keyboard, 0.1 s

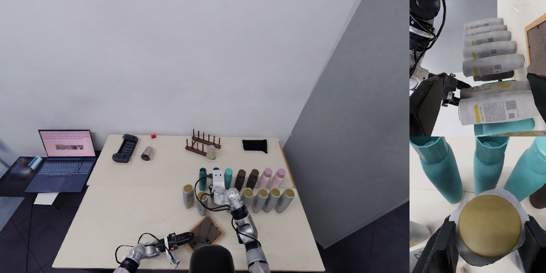R 73 837 474, -3 72 69, 100 -2 6, 43. L -41 886 261, 96 3 29, -6 99 13, 76. Camera 1009, 1 72 69, 100 -2 0

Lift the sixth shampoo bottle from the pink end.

R> a1 r2 s9 i3 q3 j1 x28 L> k8 l2
